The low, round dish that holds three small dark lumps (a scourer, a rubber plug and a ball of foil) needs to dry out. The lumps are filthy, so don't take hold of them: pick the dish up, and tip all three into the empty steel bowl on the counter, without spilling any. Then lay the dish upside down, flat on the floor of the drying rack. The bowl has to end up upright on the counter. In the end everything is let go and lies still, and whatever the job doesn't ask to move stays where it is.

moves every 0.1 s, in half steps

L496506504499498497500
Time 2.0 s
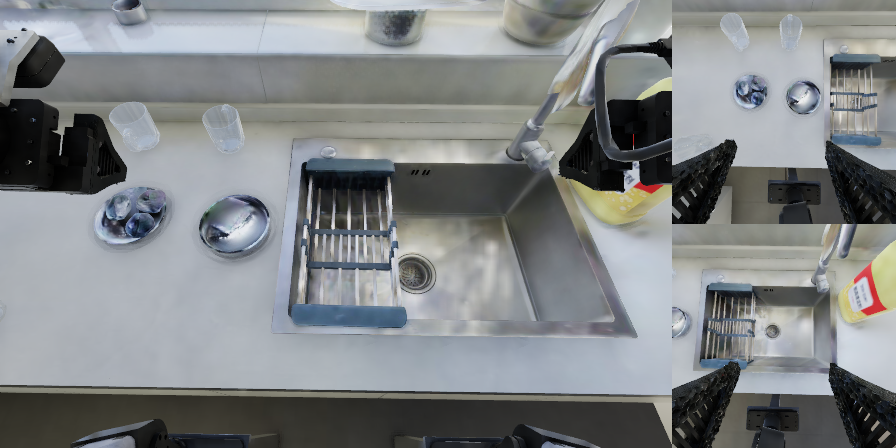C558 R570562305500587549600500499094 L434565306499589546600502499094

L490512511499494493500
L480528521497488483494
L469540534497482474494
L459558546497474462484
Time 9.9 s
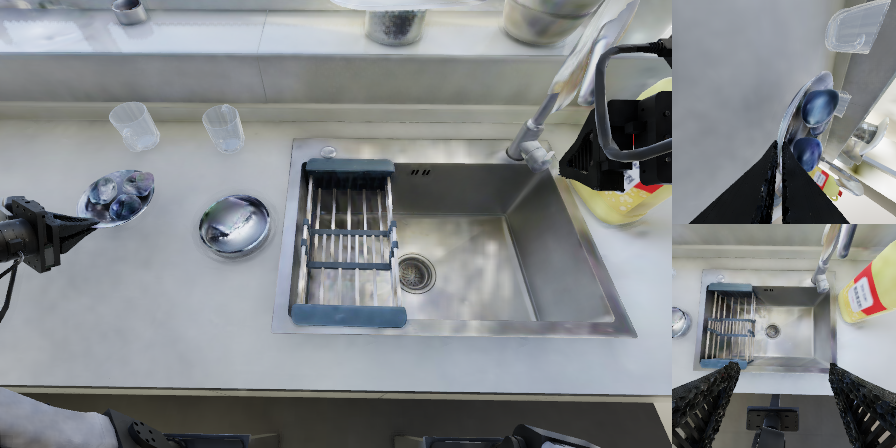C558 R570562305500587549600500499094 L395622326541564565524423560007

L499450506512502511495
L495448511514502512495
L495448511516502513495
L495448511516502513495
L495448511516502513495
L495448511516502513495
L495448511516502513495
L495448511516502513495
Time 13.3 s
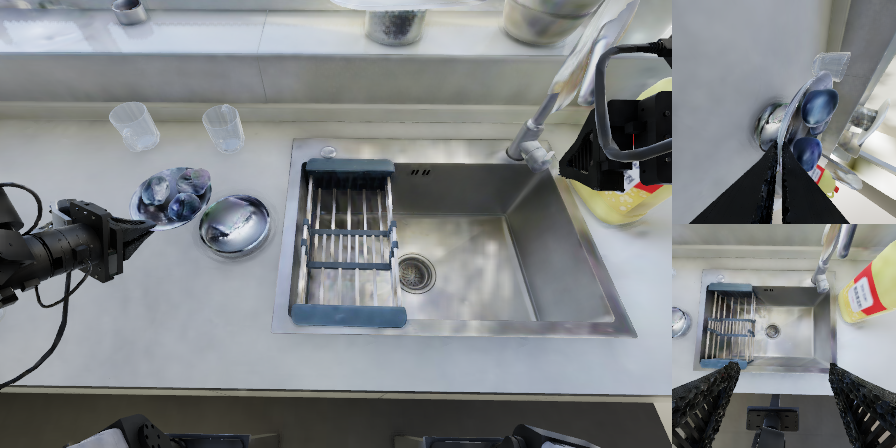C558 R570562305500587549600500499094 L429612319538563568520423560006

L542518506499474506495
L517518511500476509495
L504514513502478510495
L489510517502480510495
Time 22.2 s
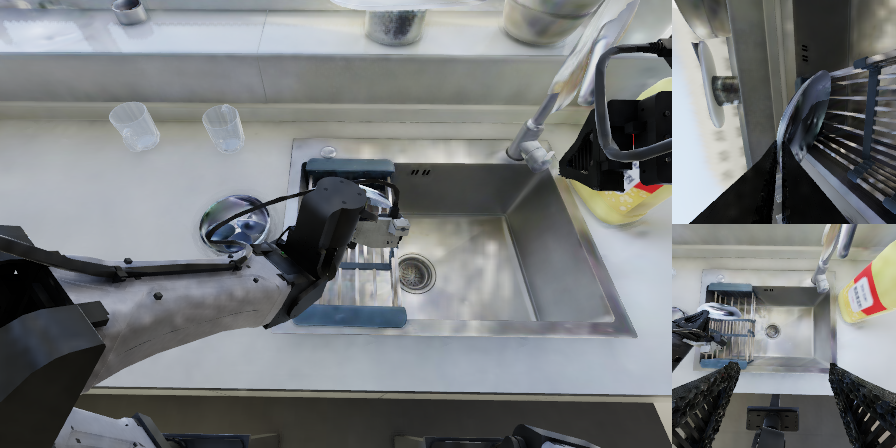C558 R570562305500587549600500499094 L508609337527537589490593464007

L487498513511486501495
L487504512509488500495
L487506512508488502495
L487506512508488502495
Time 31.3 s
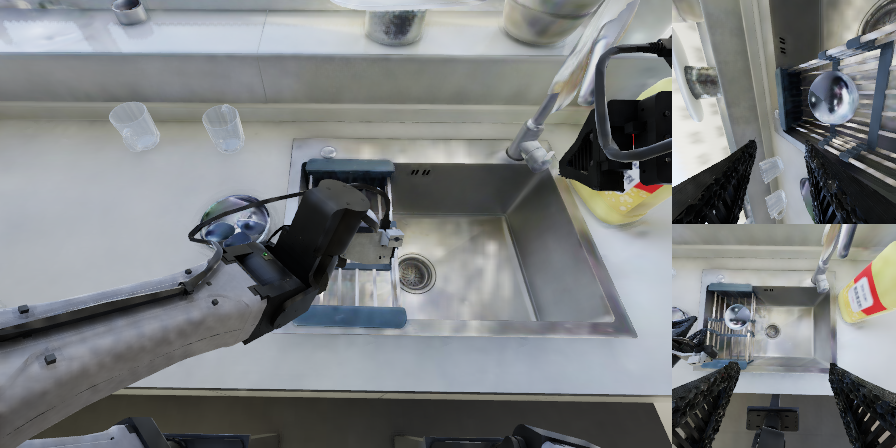C558 R570562305500587549600500499094 L503610327521553582488585448053

L496512494495502502500
L496512494495502502500
L496512494495502502500
L496510494495502502500
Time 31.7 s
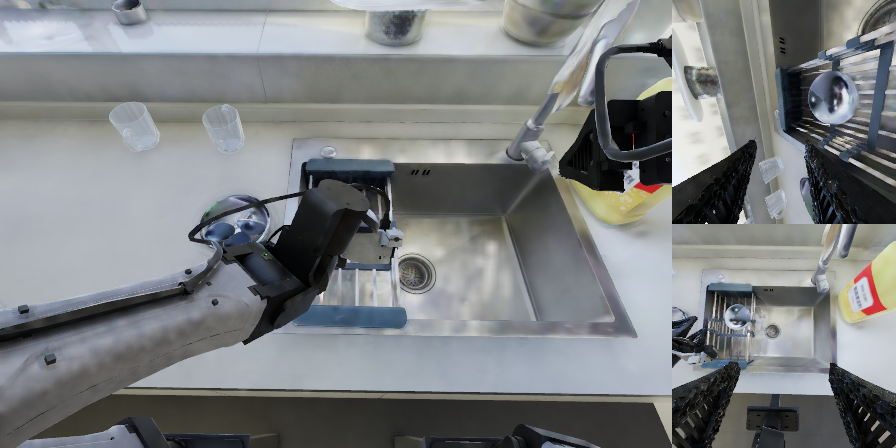C558 R570562305500587549600500499094 L503610327520553582488585448053

done
